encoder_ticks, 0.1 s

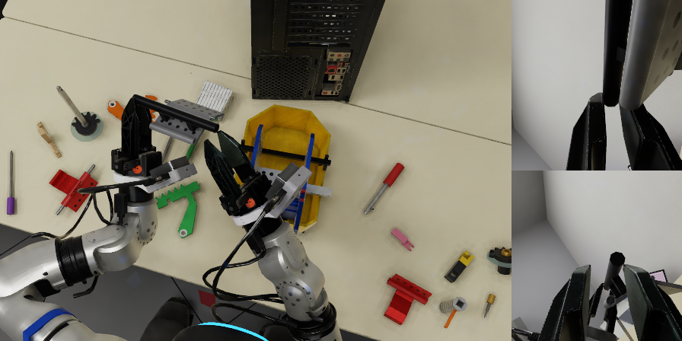R joints -37 0 18 -21 62 19 -7, 308 93 308, 57 69 45, 78 -28 -56, 25. L joints -36 69 -43 -33 -13 46 65, 338 220 279, 81 19 55, 59 -28 -76, 12. Camera 81 -28 942, 31 10 -95, 30 -96 0
1631,2052,2258,1804,2755,2262,1964,25,1639,2838,1562,1669,1900,2572,2791,12

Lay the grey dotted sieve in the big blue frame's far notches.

1609,2057,2266,1850,2748,2232,1977,25,1640,2838,1562,1669,1901,2572,2790,0
